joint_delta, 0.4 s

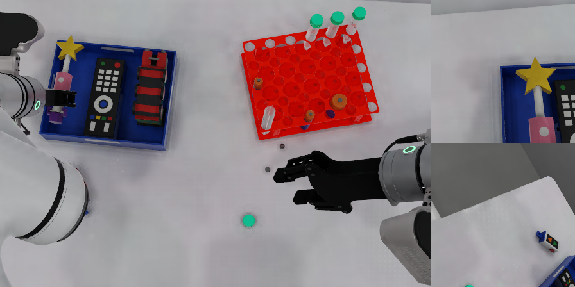R joints 101 49 -36 103 42 36 -197, 305 -68 255, 8 67 -74, 52 61 60, 37. L joints -96 -103 98 -61 82 45 -115, 485 285 94, 34 -4 -94, -11 -99 0, 24. Camera 172 31 932, 27 0 -96, 0 -100 0

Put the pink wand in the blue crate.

R500500500500500500500501 L505496505509507496484476
